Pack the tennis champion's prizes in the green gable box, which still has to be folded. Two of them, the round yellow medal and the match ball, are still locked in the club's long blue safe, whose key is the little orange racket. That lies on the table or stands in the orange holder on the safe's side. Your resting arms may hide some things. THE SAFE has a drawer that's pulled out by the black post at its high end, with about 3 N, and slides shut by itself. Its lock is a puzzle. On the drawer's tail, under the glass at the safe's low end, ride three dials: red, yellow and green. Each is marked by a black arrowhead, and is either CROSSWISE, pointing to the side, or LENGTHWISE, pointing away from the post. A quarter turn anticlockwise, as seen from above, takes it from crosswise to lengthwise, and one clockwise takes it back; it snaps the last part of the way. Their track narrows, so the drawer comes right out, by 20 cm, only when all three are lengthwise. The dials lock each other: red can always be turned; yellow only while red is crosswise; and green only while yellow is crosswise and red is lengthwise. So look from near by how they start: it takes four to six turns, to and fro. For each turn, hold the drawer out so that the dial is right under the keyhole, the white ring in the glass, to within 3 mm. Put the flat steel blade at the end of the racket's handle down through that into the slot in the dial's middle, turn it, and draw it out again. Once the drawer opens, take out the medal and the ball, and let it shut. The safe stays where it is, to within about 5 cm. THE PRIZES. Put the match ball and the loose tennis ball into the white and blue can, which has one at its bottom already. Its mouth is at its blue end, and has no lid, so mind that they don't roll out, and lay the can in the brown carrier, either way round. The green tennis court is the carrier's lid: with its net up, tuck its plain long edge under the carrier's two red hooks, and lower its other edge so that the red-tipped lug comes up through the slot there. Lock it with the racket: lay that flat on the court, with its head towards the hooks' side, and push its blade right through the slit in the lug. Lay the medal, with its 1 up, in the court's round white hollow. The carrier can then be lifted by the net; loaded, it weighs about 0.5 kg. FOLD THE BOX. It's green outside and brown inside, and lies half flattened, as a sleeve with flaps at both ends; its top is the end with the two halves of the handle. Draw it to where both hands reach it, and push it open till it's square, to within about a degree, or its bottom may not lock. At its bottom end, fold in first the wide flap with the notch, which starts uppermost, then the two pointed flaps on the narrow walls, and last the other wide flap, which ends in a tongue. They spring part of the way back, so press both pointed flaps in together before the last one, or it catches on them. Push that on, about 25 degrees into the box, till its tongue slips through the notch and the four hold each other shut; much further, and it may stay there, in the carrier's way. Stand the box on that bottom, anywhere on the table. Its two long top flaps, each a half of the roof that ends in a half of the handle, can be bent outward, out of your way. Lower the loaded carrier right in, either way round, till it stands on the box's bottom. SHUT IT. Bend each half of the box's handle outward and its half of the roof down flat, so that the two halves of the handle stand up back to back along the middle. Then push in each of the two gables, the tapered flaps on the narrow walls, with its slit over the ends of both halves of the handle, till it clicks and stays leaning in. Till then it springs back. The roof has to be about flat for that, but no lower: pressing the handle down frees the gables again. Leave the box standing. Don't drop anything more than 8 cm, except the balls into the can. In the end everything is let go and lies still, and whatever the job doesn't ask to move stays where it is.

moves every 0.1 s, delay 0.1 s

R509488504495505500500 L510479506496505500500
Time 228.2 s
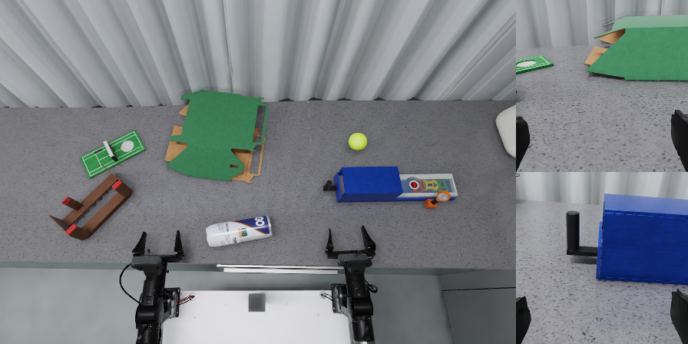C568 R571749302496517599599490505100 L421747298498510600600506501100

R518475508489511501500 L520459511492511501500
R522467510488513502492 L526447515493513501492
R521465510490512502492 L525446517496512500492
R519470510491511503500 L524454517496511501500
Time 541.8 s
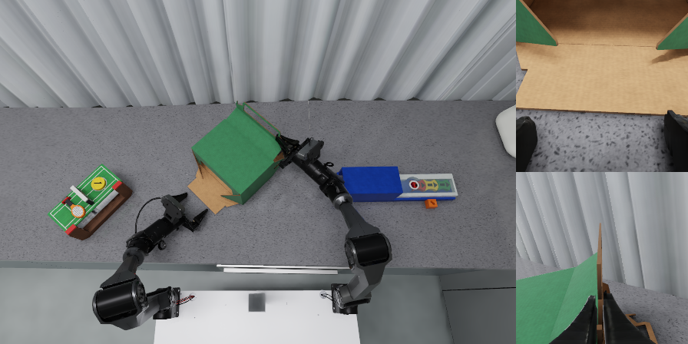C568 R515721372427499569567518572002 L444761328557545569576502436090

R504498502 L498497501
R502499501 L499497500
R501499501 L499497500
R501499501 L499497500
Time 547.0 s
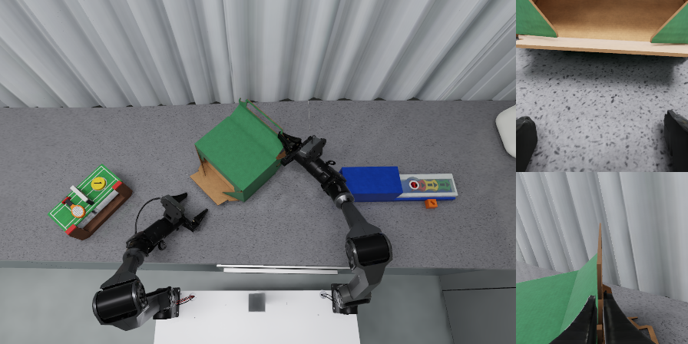C568 R517720373429499570569519570002 L444761328557544569577501436090

R498504498
R498504498
R498504498
R498504498
R498504498
R498504498
R498504498
R498503499
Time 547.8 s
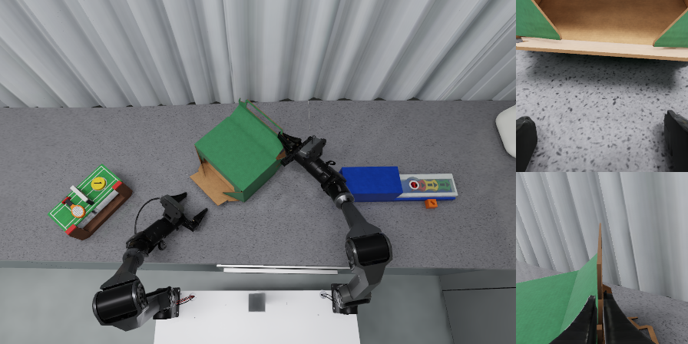C568 R517720373428499570568519570002 L444761328556544570578501437090

R498503499
R498503500
R498503500
R498503499
R498503499
R498503500
R498502500
R498502500
R498502500
R498502500
R498502500 L511499508501501500500
R498502500 L521498517502502500500
R499502500 L525495523503501500500
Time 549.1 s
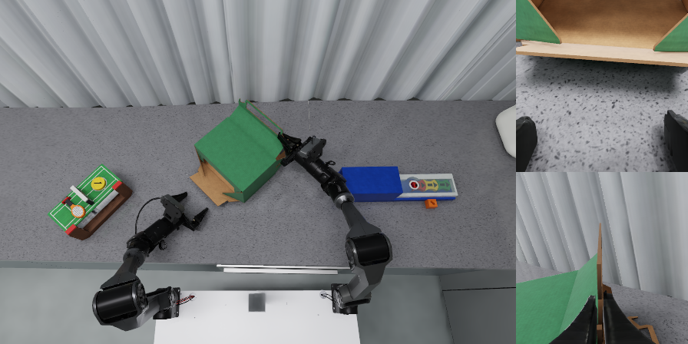C568 R517721373428499570568520571002 L446760329557543570578500437090

R500502500 L522493525
L514494519
R500502500 L510490516501500501500
R500502500 L510486514501500500500
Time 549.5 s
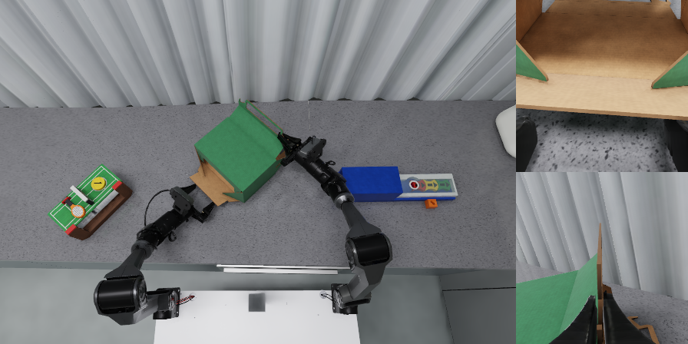C568 R517721373428499570568520570002 L452758336558540571577501437090

R500502500 L512481515502500499500
L514478515502500498500
R499502500 L511481511503500498500
R499502500 L508485508503500498500
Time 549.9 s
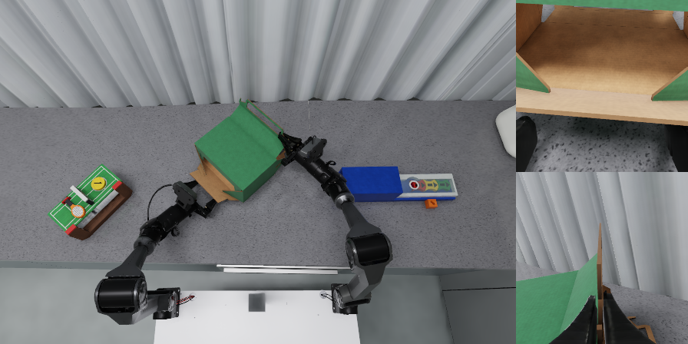C568 R517721373429499570568520570002 L455755339557541571578501437090

R499502499 L505488506
R498502499 L504489505
R498502499 L503490505
R499501499 L503490504
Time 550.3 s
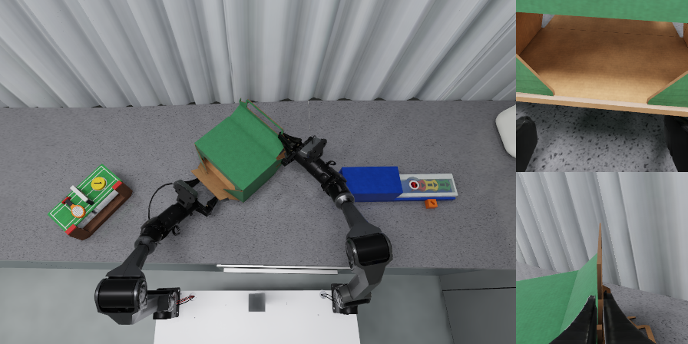C568 R517721373429499570568520570002 L456754340557540572578500437090

R499501500 L503490504
R498502500 L503490505
R498502499 L503490505
R498501499 L503490504
R498502499 L503490504
R498502499 L503490504
R498502499 L503490505
R498501499 L509485510503501499500
R498502499 L513482514504501499500
R498502499 L517482517504500498500
R498501499 L518486519504500498500
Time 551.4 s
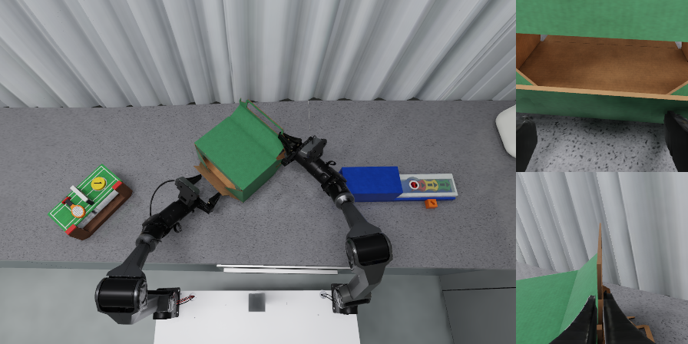C568 R517721373429499570569520570002 L458751342558537572577501437090

L519489520504500498500
L520491520504500498500
R498501499 L517494518503500499500
R498501499 L514497515503500500500
